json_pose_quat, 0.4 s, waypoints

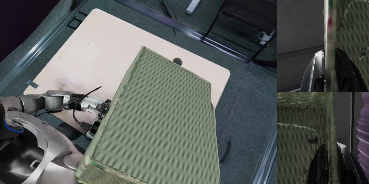R 147 -389 287, -12 -30 95, 8 -95 -29, 9. L 172 -133 330, -8 -29 95, 9 -96 -28, 11. Camera 123 -249 762, 28 16 -94, 49 -87 0
{"right": {"position": [0.147, -0.389, 0.287], "rotation": [0.031, 0.067, 0.149, -0.986], "gripper": 0.009}, "left": {"position": [0.172, -0.133, 0.330], "rotation": [0.038, 0.047, 0.145, -0.988], "gripper": 0.011}}

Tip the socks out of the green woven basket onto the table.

{"right": {"position": [0.148, -0.389, 0.294], "rotation": [0.032, 0.076, 0.132, -0.988], "gripper": 0.000}, "left": {"position": [0.171, -0.131, 0.335], "rotation": [0.048, 0.056, 0.135, -0.988], "gripper": 0.000}}
